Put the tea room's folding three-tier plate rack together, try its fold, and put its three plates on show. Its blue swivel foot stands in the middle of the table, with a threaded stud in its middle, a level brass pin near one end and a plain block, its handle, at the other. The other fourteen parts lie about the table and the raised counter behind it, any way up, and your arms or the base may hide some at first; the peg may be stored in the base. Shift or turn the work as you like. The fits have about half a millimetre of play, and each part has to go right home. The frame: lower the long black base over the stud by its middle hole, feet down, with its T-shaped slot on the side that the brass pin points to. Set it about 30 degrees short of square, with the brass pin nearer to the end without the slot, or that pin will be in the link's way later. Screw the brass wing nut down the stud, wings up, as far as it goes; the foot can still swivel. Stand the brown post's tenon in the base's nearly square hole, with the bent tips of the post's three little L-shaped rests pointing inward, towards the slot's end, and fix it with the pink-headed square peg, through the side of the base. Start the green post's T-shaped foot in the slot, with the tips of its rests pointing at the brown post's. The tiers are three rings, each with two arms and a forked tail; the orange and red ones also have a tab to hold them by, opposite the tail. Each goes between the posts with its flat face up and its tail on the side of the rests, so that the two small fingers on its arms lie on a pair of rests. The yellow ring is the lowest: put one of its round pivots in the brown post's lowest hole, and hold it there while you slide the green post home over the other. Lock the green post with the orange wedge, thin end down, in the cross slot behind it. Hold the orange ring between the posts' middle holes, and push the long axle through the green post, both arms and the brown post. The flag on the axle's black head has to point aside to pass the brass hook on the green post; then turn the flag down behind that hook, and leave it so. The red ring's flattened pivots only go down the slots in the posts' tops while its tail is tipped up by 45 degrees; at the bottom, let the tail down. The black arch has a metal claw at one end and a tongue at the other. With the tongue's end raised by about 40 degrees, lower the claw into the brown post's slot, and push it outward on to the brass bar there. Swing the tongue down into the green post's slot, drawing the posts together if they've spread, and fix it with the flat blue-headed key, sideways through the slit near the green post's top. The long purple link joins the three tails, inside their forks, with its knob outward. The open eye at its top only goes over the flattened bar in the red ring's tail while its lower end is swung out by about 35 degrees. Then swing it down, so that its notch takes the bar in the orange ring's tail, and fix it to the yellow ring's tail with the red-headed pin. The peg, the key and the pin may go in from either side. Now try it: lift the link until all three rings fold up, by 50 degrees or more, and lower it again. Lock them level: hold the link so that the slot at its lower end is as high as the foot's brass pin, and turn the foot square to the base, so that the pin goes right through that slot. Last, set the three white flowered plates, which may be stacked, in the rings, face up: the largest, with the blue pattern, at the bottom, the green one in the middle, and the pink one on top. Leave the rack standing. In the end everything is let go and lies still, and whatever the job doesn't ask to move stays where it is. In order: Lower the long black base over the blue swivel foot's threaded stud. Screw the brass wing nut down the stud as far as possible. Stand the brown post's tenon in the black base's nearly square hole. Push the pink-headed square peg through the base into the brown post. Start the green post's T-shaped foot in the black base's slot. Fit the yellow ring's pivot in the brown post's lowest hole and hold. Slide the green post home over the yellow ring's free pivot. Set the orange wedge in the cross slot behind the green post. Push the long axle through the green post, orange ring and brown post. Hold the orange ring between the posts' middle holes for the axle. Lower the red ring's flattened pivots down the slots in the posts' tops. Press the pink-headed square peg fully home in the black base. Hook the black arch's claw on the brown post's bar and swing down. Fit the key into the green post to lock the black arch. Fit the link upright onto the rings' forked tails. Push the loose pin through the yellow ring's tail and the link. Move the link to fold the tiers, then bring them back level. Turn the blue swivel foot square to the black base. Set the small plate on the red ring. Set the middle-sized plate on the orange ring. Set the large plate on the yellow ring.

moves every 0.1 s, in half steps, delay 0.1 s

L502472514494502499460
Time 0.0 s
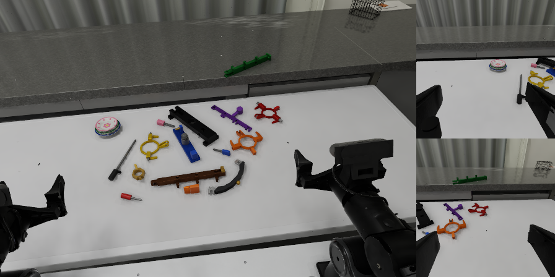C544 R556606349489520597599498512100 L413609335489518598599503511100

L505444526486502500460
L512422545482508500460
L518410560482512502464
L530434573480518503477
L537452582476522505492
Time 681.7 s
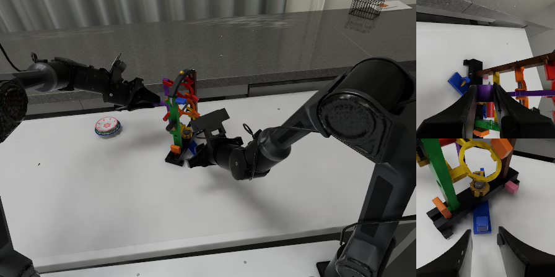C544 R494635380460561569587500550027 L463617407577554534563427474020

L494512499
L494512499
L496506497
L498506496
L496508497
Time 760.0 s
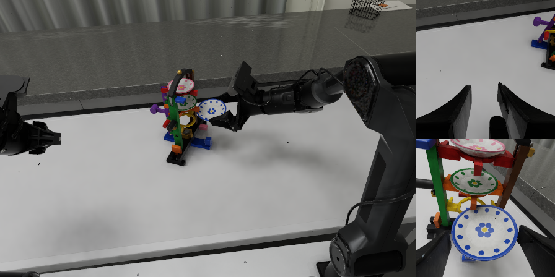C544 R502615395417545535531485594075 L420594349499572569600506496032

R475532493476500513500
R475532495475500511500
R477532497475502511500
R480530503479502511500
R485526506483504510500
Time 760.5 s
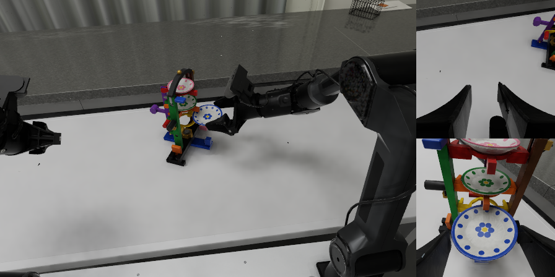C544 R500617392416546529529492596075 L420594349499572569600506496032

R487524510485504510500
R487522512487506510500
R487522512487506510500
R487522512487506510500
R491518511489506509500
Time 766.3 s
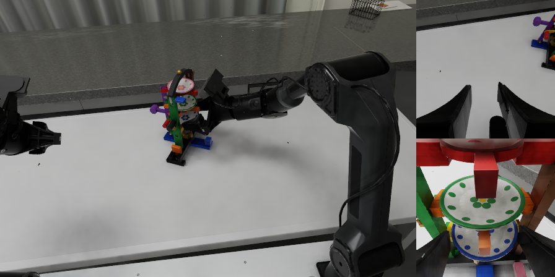C544 R484623398414543528531500595075 L420594349499572569600506496032

hold
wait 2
R500500498498498500514
R500500498498498500506
hold
hold
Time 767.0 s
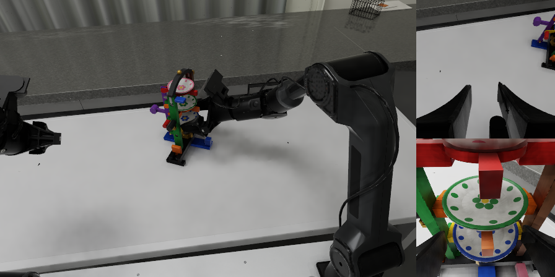C544 R484623398413542527531501595082 L420594349499572569600506496032

hold
hold
hold
hold
hold
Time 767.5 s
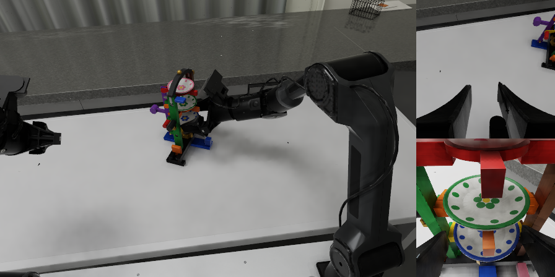C544 R484623398413542527530501595081 L420594349499572569600506496032

R512500500
R524498497
R535498493
R545498488
R552492481502502498500
R554488479
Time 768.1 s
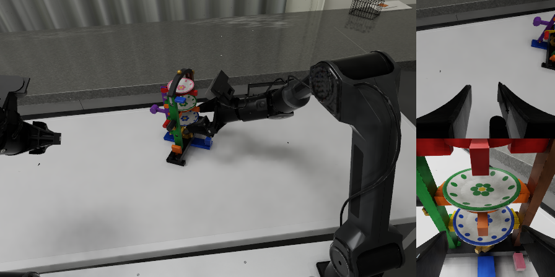C544 R489623397413543526530502595081 L420594349499572569600506496032

R540488483
R534490483
R530490484
R530490486
R528492486
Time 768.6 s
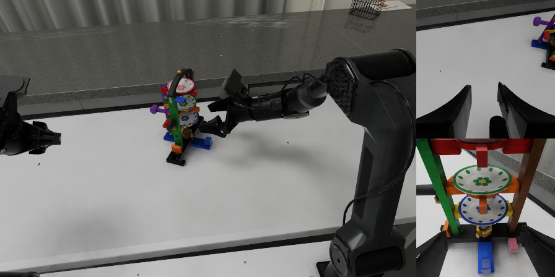C544 R496621394414543527530501595081 L420594349499572569600506496032

R524494487
R523496487
R523496489
R523496489
R517498490
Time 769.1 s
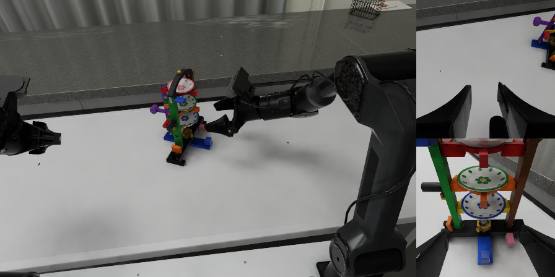C544 R500618393413542527529500596081 L420594349499572569600506496032

R511500493
R507502493
R507504495
R507504495
R507504495
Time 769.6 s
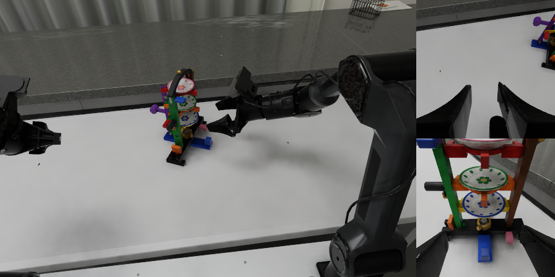C544 R501618392413542527529499596081 L420594349499572569600506496032

R506502497
hold
hold
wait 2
R479464480503502510494
R461430461507504519494
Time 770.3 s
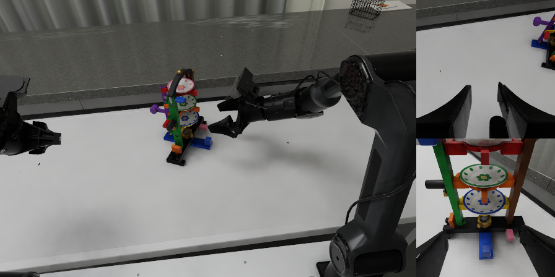C544 R502618391414542527530500595078 L420594349499572569600506496032

R451412452509504523488
R451414450507504523488
R457432463507502519488
R460450473504502516488
R468474490501502510488
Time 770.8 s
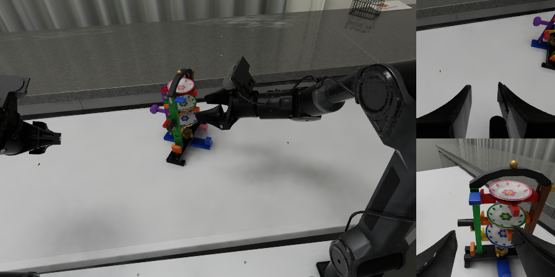C544 R494602383409529531533500594058 L420594349499572569600506496032

R474490501501502504488
R479500509500502500488
R479504511500502498488
R481502512500502500488
R486502514500502500488
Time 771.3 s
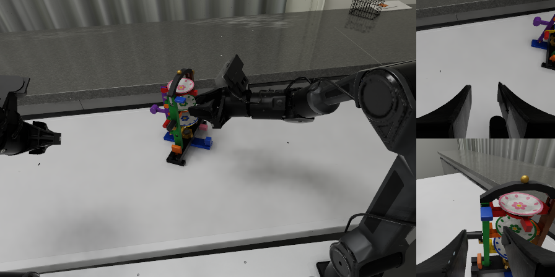C544 R489599381409526532533501594032 L420594349499572569600506496032

R490504513500502500488
R492506513500500498488
R491508511500500498488
R491508511500500498490
R493510511500500498492
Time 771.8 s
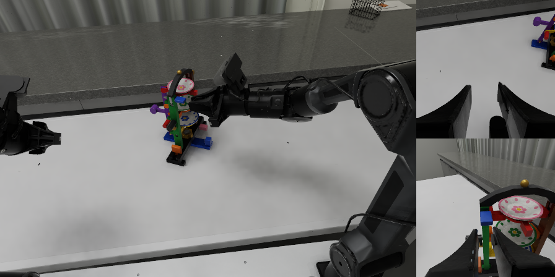C544 R489599382409525532533501594009 L420594349499572569600506496032

R495506509500500498495
R497504504
hold
hold
hold
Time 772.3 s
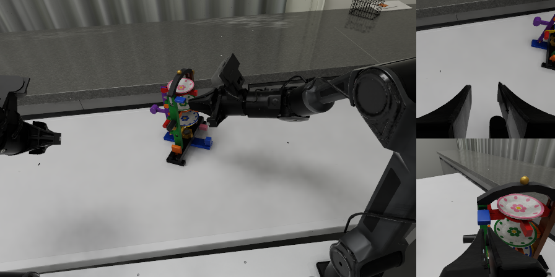C544 R488600383409526532533501594000 L420594349499572569600506496032

hold
R496498502
R490498503502502500500
R488500504
R486500504
R493500505
R496498502
hold
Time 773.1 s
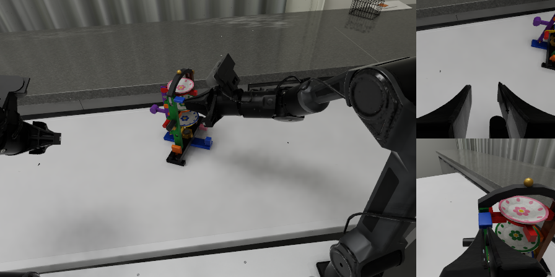C544 R486600383409526533534500594000 L420594349499572569600506496032

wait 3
R514498498500502500500
R528500494
R537502489
R544502484
R536520501501498496500
R531542520499498490500
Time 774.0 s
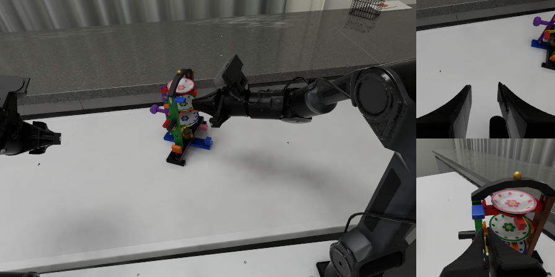C544 R491601384410527535536500593000 L420594349499572569600506496032

R523546523499498490500
R520556534496498488500
R519560540496498488500
R519558540496498488500
R521564540496498488500
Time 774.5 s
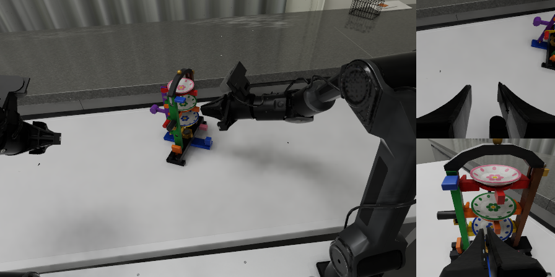C544 R495613391412534534536500593000 L420594349499572569600506496032

R521568540498498488500
R523566535498498488500
R525568535498498486500
R526570533498498486500
R526566531498498486500
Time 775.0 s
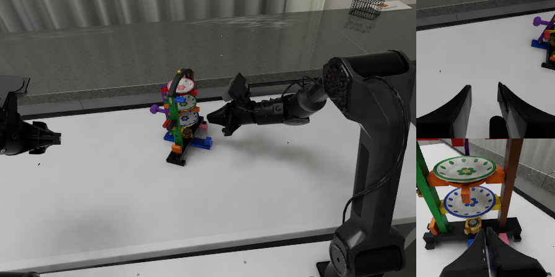C544 R498626399415541532535500594000 L420594349499572569600506496032

R524564527498498488500
R521556523499498490500
R520548518499498490500
R518538514499496492500
R515528510501496494500
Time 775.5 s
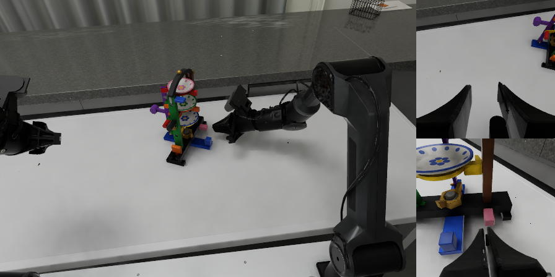C544 R502640405418548530535501594000 L420594349499572569600506496032

R513514504501496496500
R502504502
R496498502
R490496503
R486496502
